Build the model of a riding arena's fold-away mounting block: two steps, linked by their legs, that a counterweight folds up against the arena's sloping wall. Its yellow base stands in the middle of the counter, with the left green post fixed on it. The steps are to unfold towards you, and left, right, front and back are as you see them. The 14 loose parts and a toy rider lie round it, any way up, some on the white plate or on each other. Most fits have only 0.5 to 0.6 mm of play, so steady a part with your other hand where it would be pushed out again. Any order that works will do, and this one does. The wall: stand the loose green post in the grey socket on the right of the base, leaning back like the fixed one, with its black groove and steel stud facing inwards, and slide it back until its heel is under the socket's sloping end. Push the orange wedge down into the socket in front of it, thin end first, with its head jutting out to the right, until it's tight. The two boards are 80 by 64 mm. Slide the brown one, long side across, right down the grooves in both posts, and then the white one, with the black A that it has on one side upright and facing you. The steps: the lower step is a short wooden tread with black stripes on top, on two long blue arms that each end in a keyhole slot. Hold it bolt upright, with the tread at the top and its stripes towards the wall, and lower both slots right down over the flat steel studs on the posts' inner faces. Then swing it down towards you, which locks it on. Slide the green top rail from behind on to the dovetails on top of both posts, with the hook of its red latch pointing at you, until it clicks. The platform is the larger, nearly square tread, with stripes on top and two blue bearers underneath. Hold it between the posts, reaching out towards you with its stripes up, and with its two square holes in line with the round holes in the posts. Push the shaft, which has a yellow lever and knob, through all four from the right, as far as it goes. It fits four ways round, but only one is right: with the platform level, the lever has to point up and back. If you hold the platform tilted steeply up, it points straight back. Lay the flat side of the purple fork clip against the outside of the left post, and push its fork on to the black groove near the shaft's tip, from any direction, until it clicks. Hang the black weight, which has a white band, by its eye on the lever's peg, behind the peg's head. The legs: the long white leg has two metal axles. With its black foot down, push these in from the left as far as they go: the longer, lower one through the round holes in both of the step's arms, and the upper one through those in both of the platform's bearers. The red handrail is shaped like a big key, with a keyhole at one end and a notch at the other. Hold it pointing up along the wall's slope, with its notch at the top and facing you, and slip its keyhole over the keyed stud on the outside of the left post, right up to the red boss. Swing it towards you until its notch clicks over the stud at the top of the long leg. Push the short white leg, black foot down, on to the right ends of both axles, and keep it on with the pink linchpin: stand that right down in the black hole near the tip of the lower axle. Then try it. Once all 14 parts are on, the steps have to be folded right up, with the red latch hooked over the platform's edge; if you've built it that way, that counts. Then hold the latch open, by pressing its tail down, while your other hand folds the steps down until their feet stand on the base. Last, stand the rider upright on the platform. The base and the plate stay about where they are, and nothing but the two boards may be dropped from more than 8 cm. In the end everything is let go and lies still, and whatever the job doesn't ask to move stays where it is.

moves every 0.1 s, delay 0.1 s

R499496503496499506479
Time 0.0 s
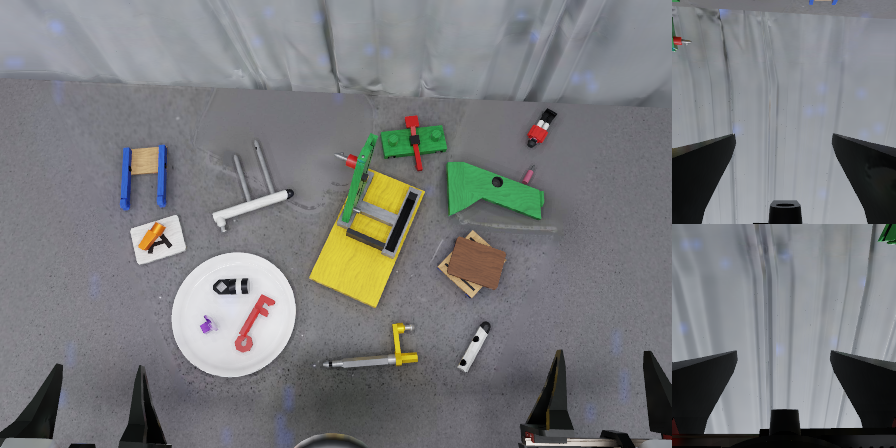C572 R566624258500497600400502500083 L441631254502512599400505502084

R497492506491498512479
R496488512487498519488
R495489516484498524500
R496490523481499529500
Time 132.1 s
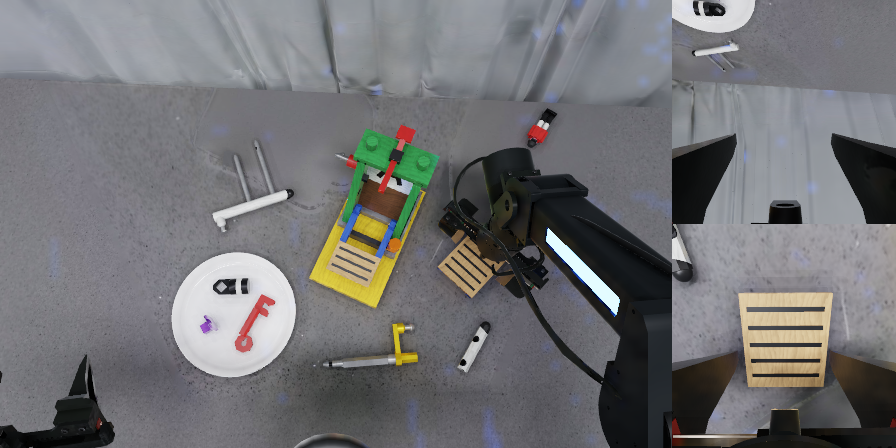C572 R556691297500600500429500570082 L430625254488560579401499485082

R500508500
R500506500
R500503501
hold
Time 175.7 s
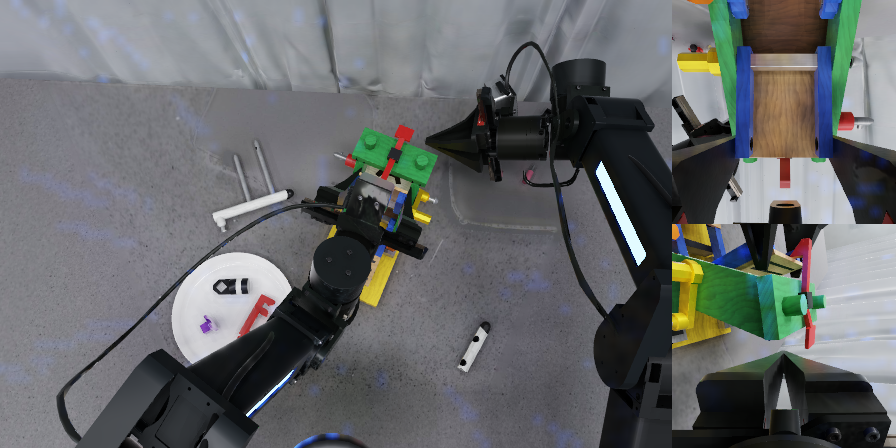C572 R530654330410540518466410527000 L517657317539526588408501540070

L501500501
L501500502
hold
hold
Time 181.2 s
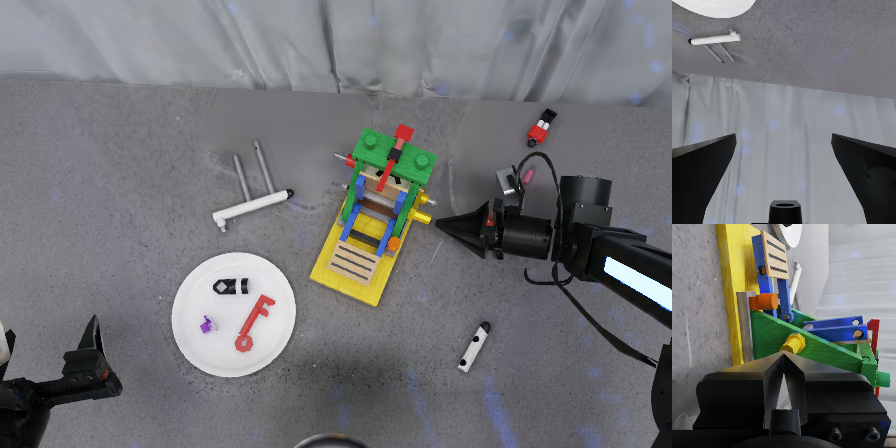C572 R536672306410534526470406517000 L429626260488560579402503483083

L500497476499502503500
L501500486
L502500494
L502500499
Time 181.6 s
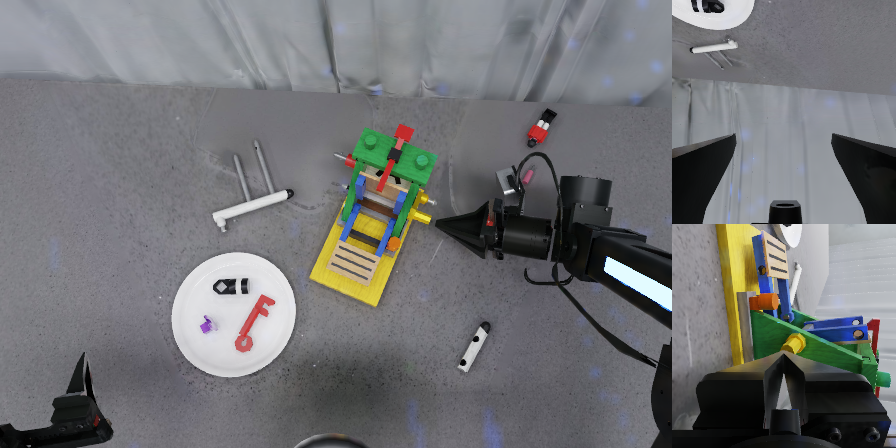C572 R536672306410534526470406517000 L429625254487560579401501484083

hold
L502499500
L502499500
hold
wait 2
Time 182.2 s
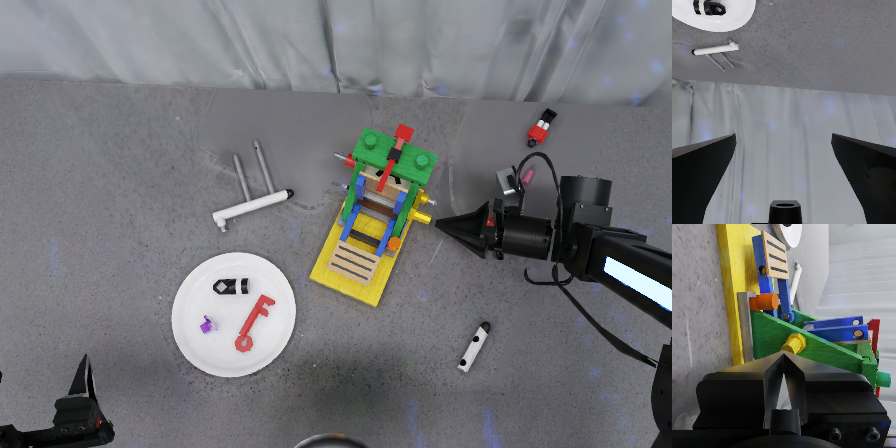C572 R536672306410534526470406517000 L430625254488560579401500485083

hold
R498500502
R496500503
R494500504
R493499504
R492498503502499501500
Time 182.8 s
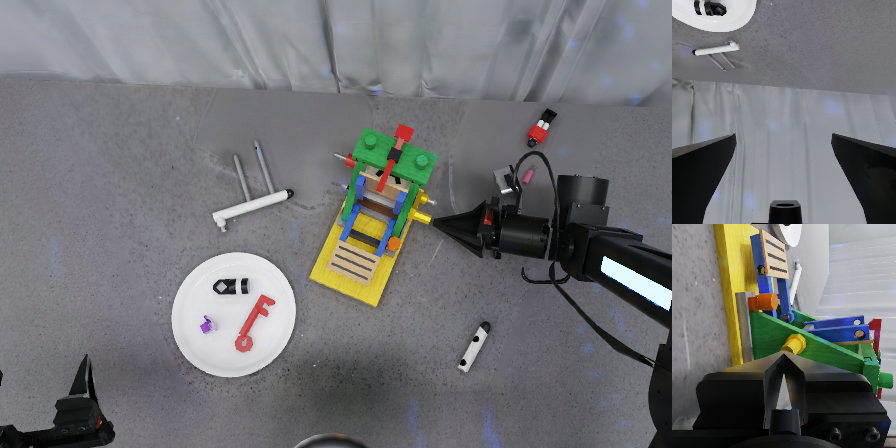C572 R534672307410534526470406518000 L430625254488560579401500485083

R491497502
R494498501
R495498501
R498498501
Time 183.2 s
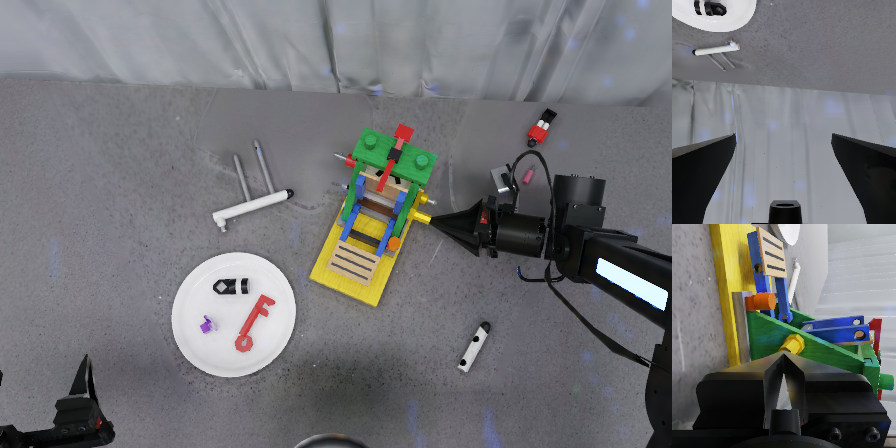C572 R534672307410533527471406518000 L430625254488560579401500485083

R500499501501500500500
R501499499
R504499498
R506499498
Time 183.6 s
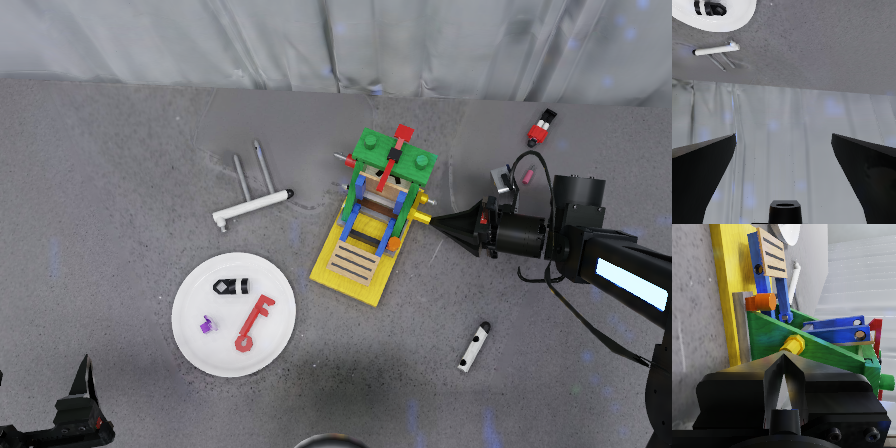C572 R535672307410534527471406518000 L430625254488560579401500485083

R506498498
R502497499
R499497499
R499497500
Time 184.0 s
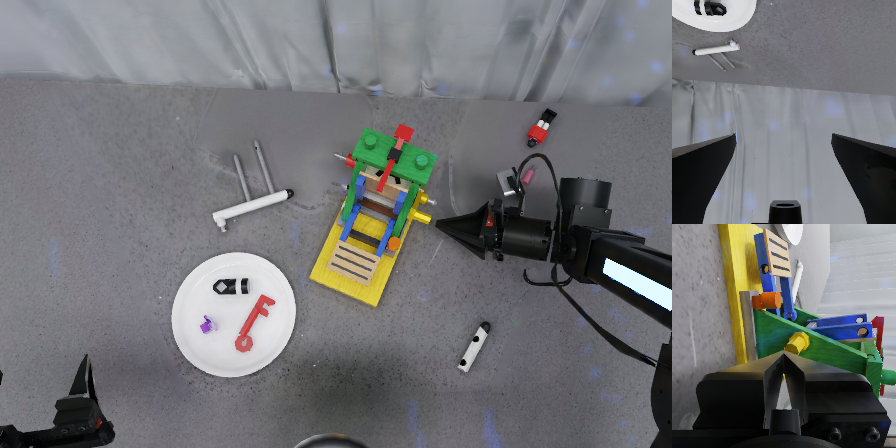C572 R536673306410534527470406519000 L430625254488560579401500485083

R499497500
R499496500
R499496500
R499497500
hold
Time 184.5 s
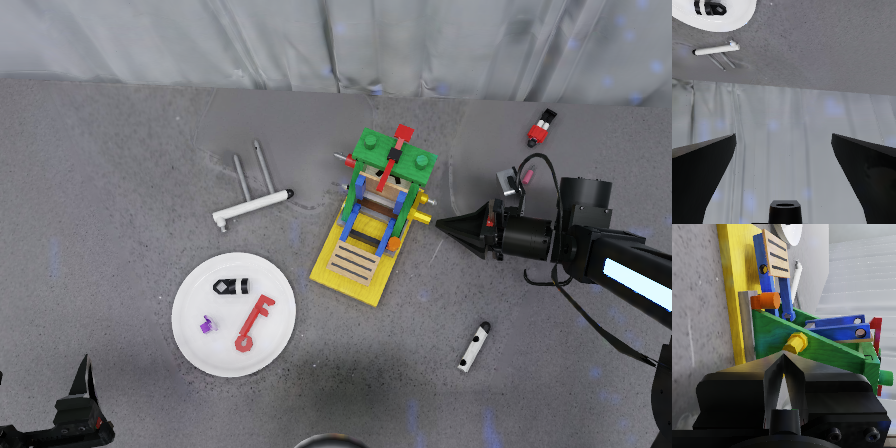C572 R536672306410533527471406518000 L430625254488560579401500485083

hold
hold
R510496496500500499500 L503507506496505503465
R520493493501500498500 L506514512493510505465
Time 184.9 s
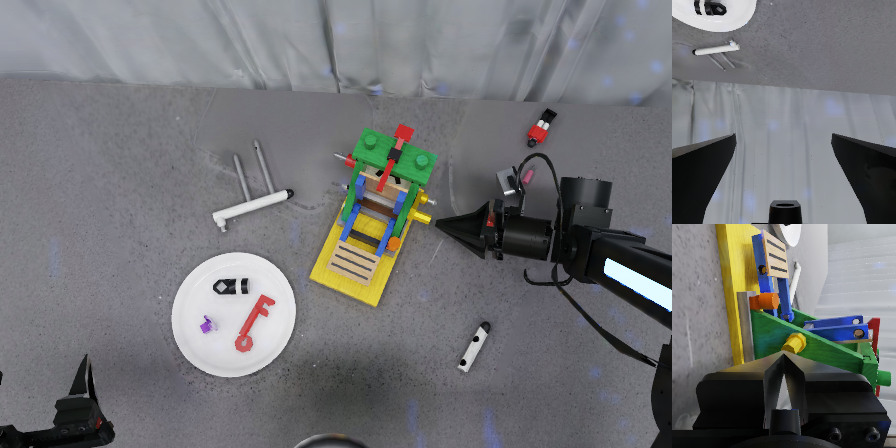C572 R537672306410533527470406517000 L430626254488561578401499486071

R522479490505501491500 L510523518489517507477
R515469488508501484500 L512527521488522508495
R510457484512501474500 L515536523487527509500
R510454479514503469500 L517541524487530509500
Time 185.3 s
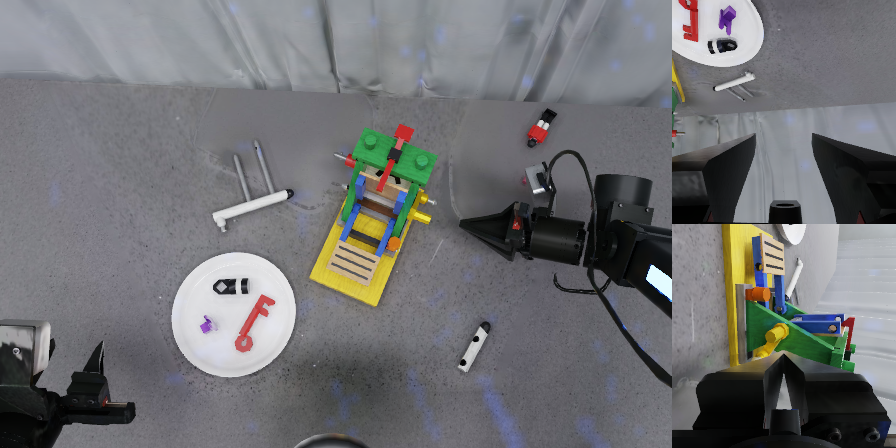C572 R544659302417545532455411507000 L434638261502574567401491512048

R513456472515505466500 L519548522487534507500
R517458468516506466500 L521551519488536505500
R522464463515508466500 L522553513490536502500
R525467459515509466500 L522554509492535501500
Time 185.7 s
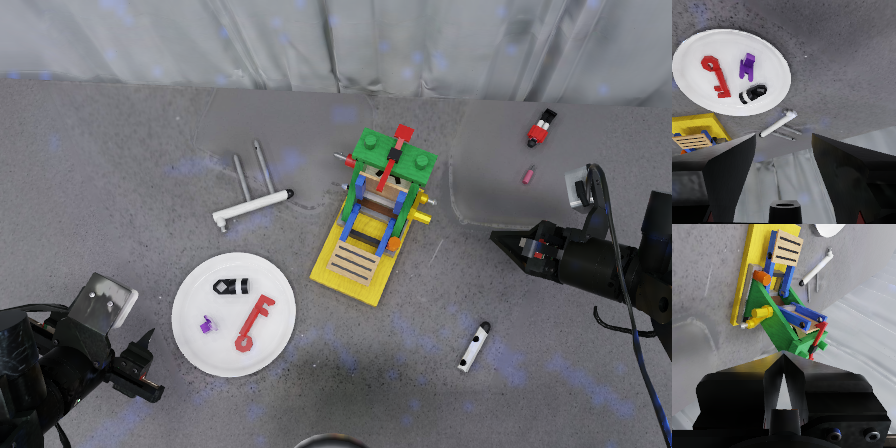C572 R549640290442564551423437492000 L441658268522586546416493554048

R529472457514510467500 L520550504494531499500
R531476455514512468500 L519546500496528497500
R531482457512512471500 L517539498497522496500
R530486460511512474500 L516534497498518496500
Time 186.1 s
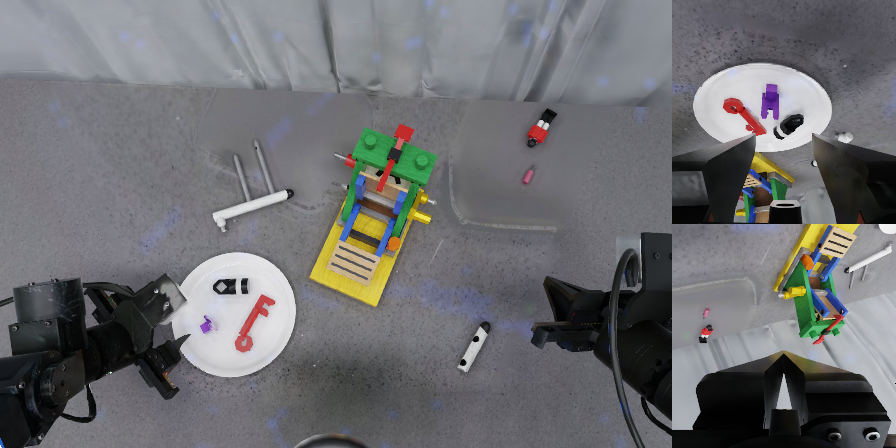C572 R559629273476567570404472493000 L447676268537588529439500579048

R527491466509511479500 L514525500499511497500
R525492470508511482500 L512520502499505498500
R521495477507509486500 L508511501
R518496482506508488500 L504506499
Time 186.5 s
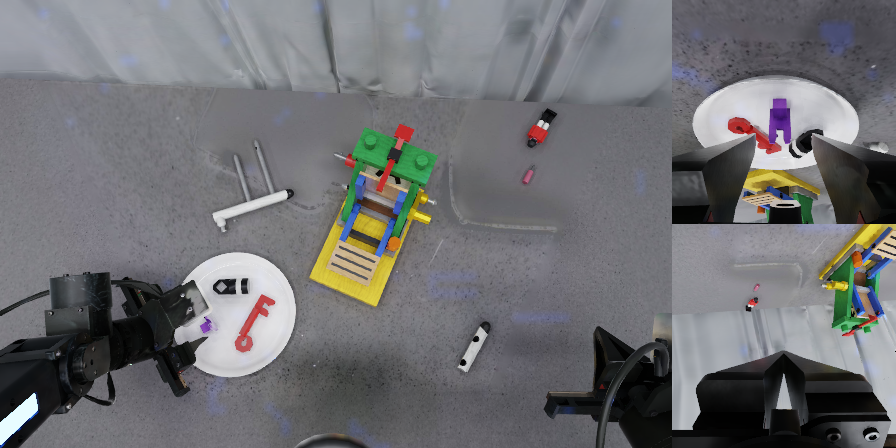C572 R567626261499561579400495503000 L451683270541588525447500585048

R511497490503505493500 L502503497
R507497496502503497500 L502503495
R503498499 L502503495
R502498500 L502503495
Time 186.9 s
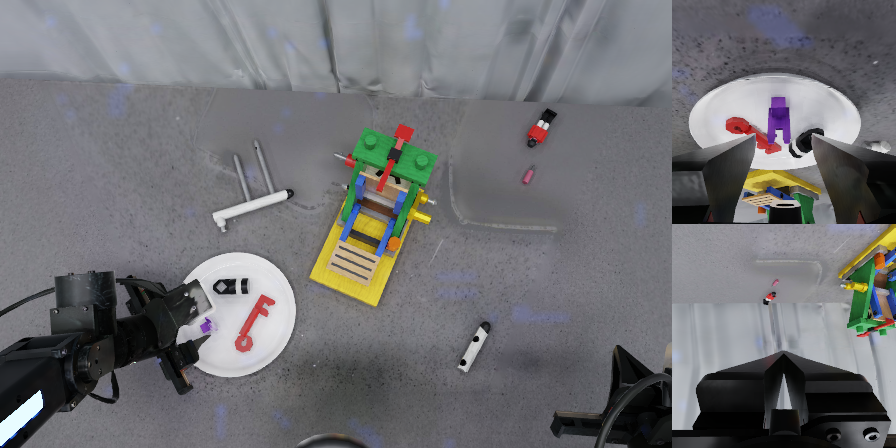C572 R570626259505559580400500506000 L451683270541588526447500585048

R502498501 L502503496
R502497501 L502502497
R502497501 L501501498
R502498500
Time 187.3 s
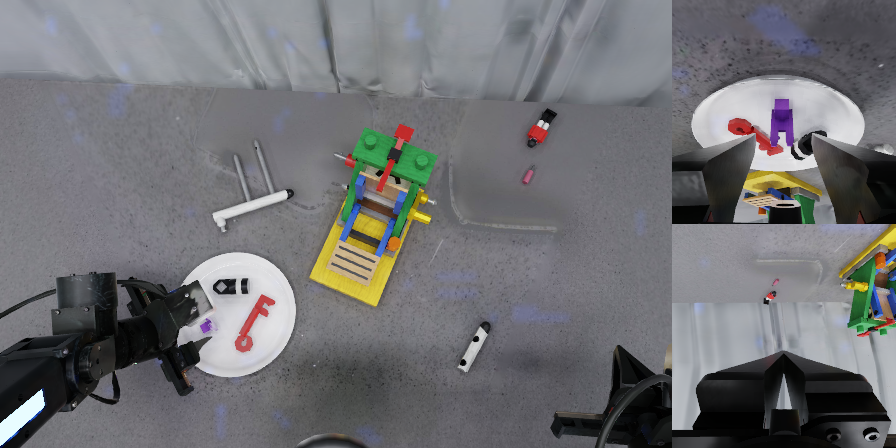C572 R570626259505559581400500506000 L452684269541588525447501585048

hold
hold
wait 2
L503505501
L504509503
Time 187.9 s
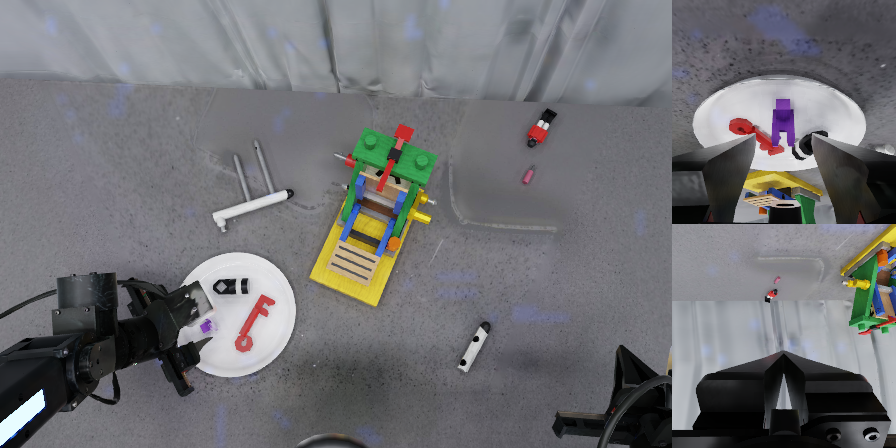C572 R570626259505558581400500506000 L452684269542588524447502584048

L505509504
L504507505
L502505505
L501505504
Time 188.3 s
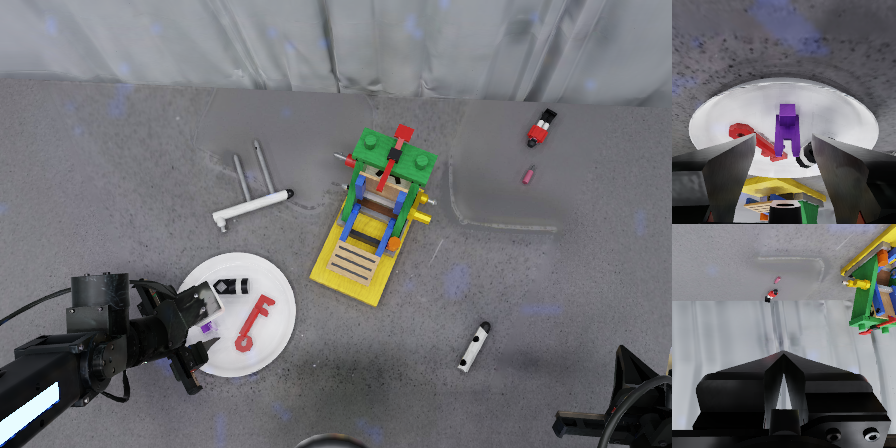C572 R570626259505558581400500506000 L454688270542588523447503585048

L502506505
L502506505
L501505505
L499502505
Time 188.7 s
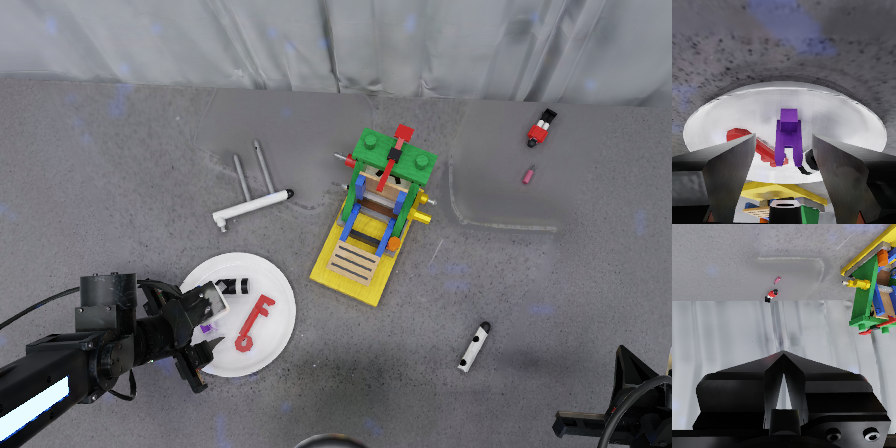C572 R570626259505558581400500506000 L455690270543587523447503585048

L498500504
L498500503
L498500503
L498500503
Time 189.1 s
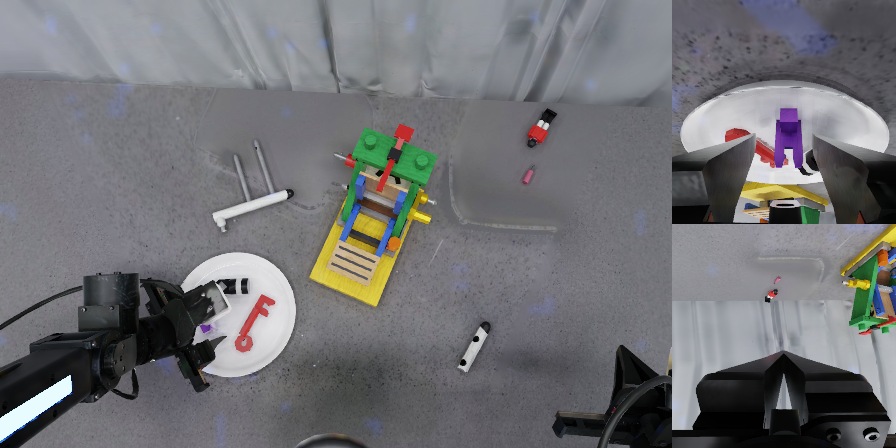C572 R570626259505558581400500506000 L455690270542587524447503585048

L498500502
L499499502
hold
L500500500501500499460
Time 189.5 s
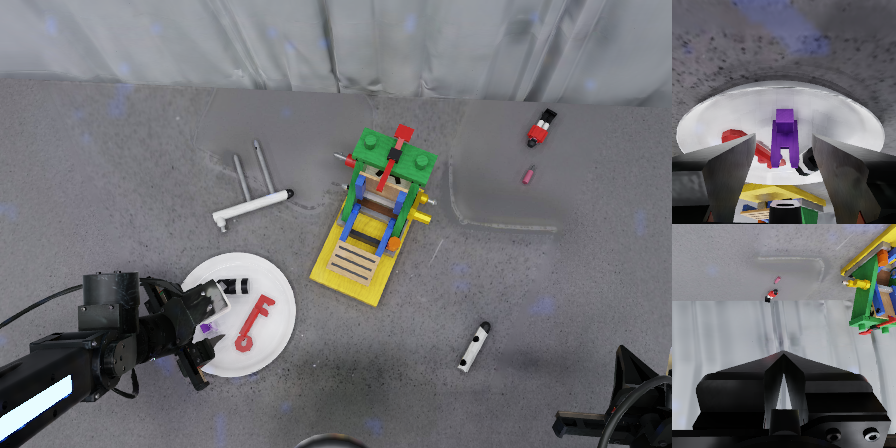C572 R570626259505558581400500506000 L455690271542588524447502585048

L500500500501500499460
L500500500500500499466
L501500499500500499480
L501500499500500499480
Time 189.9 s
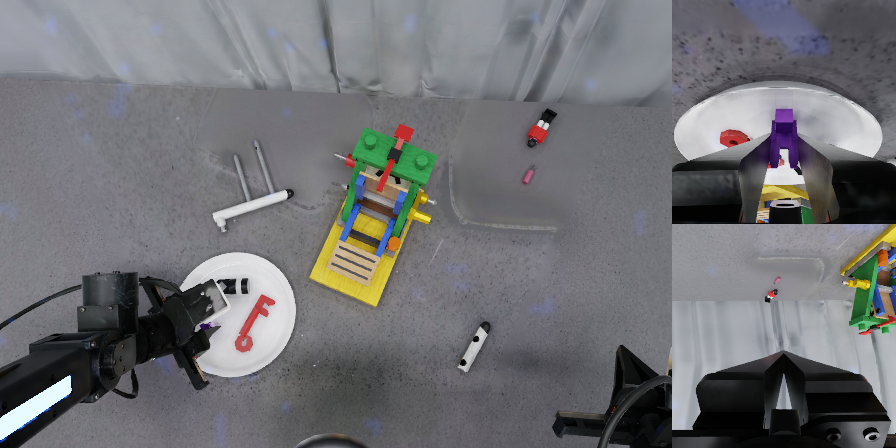C572 R570626259505558581400500506000 L455690271542587525447501584022

L501500499500500499480
hold
hold
hold
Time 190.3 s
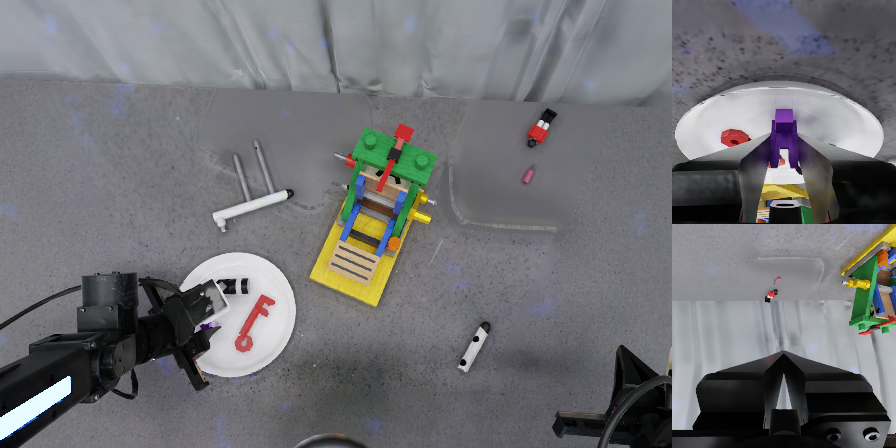C572 R570626259505558581400500506005 L455689271542587525447502585022

hold
R492495511502494498536 L500486500
R485491522504488497536 L500473500
R476485534507481495525 L502471502494492496490
R469481540510476493506 L503476502488485492490
R461478546513471491500 L505482500481477488490
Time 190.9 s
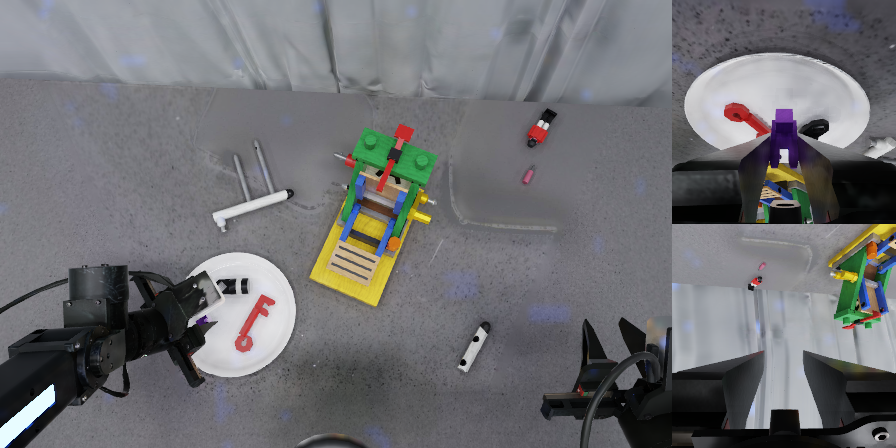C572 R563622269492553584401505488034 L455681272544586524440508580022

R455477549516468490500 L506484501478472485490
R449477548519466489500 L507484502476469484490
R446479546520465489500 L507484502475469484490
R444482540522466488500 L507483502473469485490
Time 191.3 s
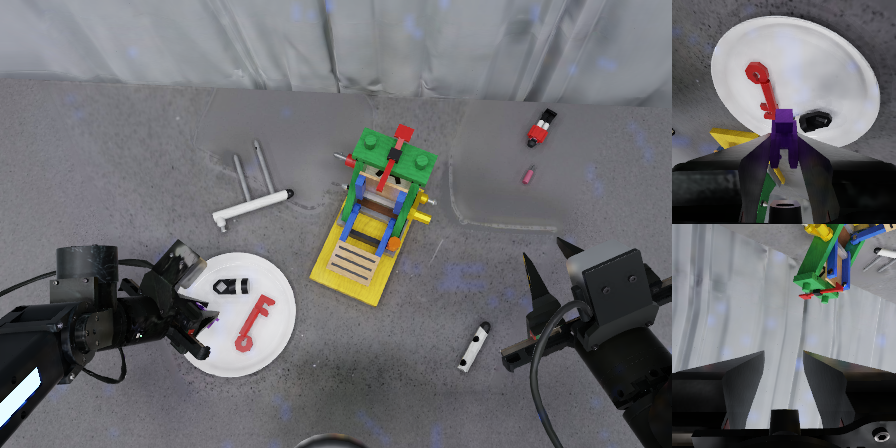C572 R545615286463539584415523452034 L458675274553583519421540547022

R442485536524466488500 L506483503472469485490
R441490529526467489500 L506482502472469486490
R441494524527468489500 L506481502471470486490
R441499516529469490500 L506480502471471487490
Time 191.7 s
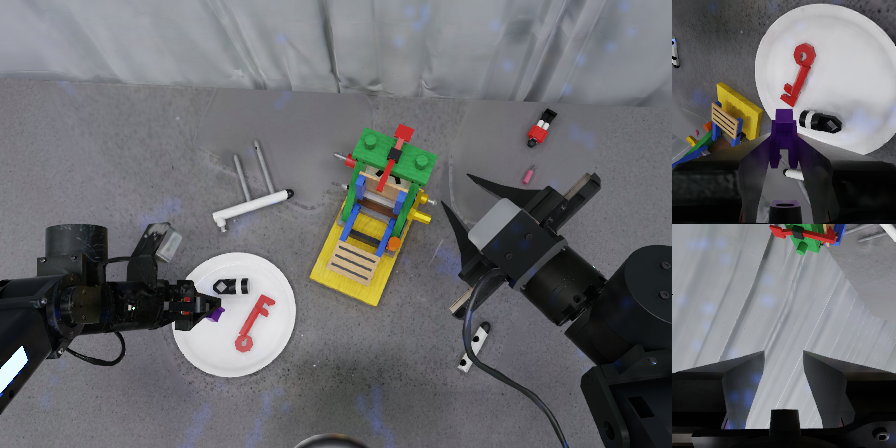C572 R523613297435522572443549434034 L460668275562577514422563499022

R442502511530470490500 L505480502470471487490
R443507503531471491500 L505479502469471488490
R445511498531471492500 L504478503468472488490
R448517490532472493500 L504477503468473488490
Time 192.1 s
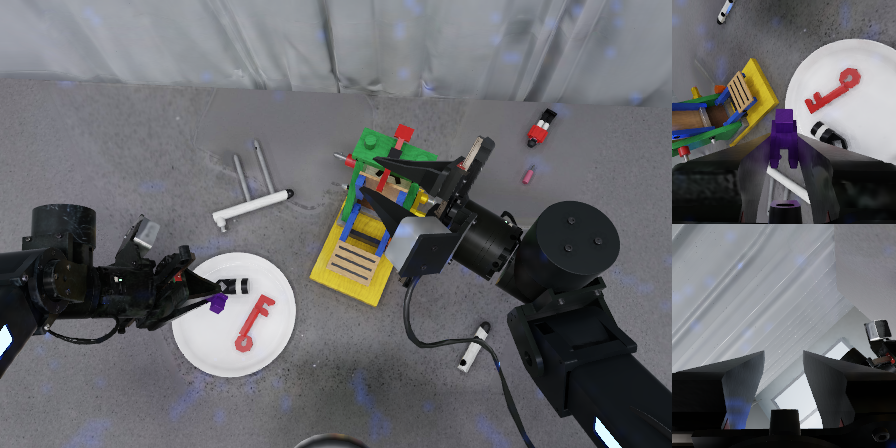C572 R502616300413507549473577442034 L462659278570570512442565451022

R450522485532473494500 L504478502467473488490
R454526478533474496500 L504477501467474489490
R457531474533475498500 L503477502467474489490
R464533471530478499500 L502478502468477490490
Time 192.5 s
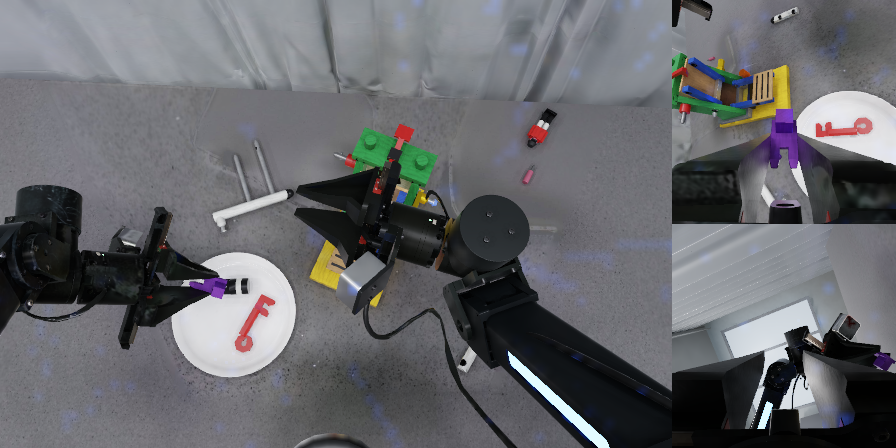C572 R484628291401495515492597477034 L464649280578561510478542412022

R470532470528480500500 L502480502470479491490
R476527474523484500500 L502483501474483493490
R479526477519487500500 L502485501477485494490
R480516485511492500500 L501489500481489496490
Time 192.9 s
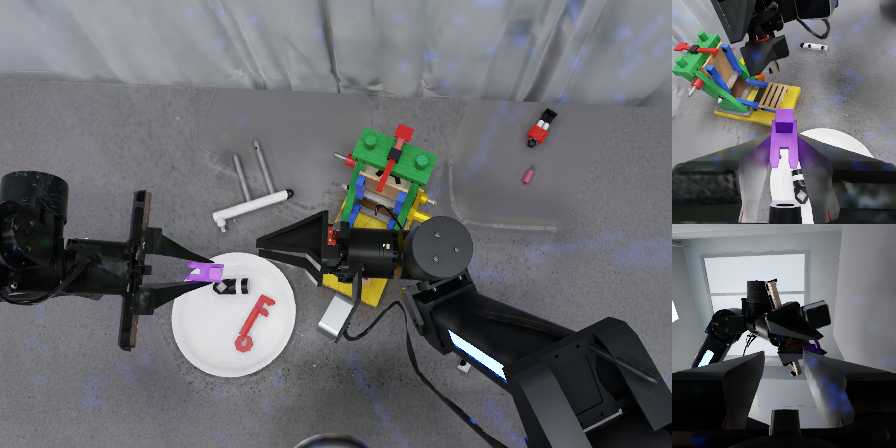C572 R476635283400492496492600502034 L464643281582556510500519402022

R480510491504496499500 L500492500485491497490
R487506497 L500496499491495498490
R494508500 L499499498495498500490
R499508501497500499500
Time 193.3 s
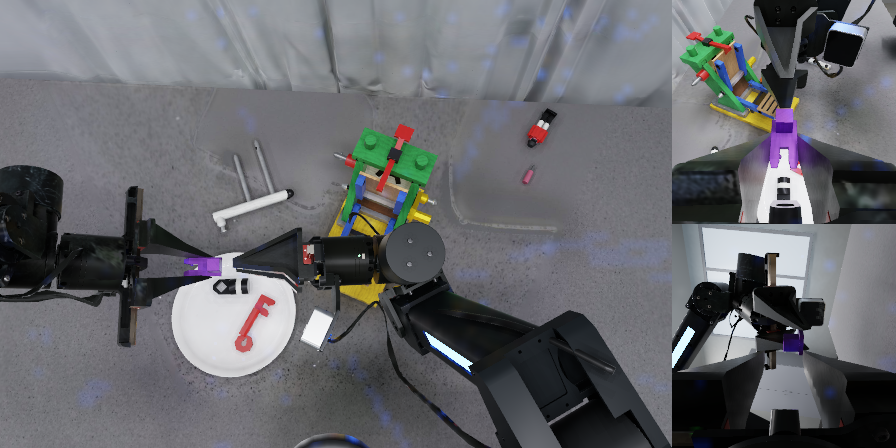C572 R471636281401492491491599508034 L465641281583554510508507401022

R499508500497500499500
R500508500497500499500
R500506500497500499500
R499504500 L499502499
